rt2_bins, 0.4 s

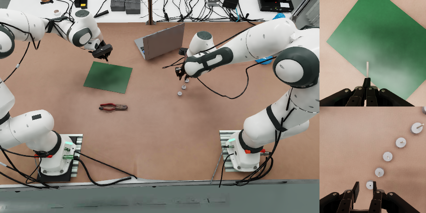R 390 -202 117, -1 14 -99, -1 -99 -13, 31. L 571 296 80, -4 -11 -99, -46 89 -8, 2. Camera -222 -25 1076, 40 -3 -91, -3 -100 2

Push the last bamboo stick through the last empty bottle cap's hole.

0 134 154 160 187 128 128 164 98 64 147 92 166 198 255
